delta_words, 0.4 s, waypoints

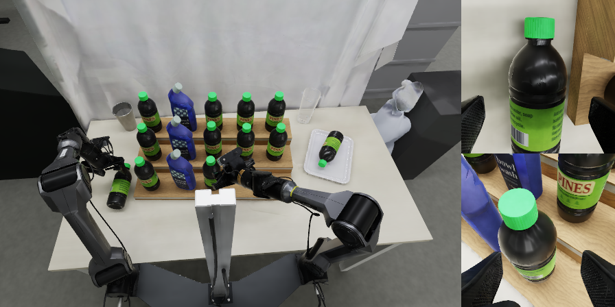R -23 782 457, -52 63 57, 78 7 63, 66. L -451 878 504, 20 98 1, 98 -20 -1, 87. Camera 976, 0 83 56, 100 0 0

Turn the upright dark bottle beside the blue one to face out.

R left 35 up 47 near 10 tipnear 1 cw 31 tipright 5 close 4 L right 0 tipaway 0 open 1
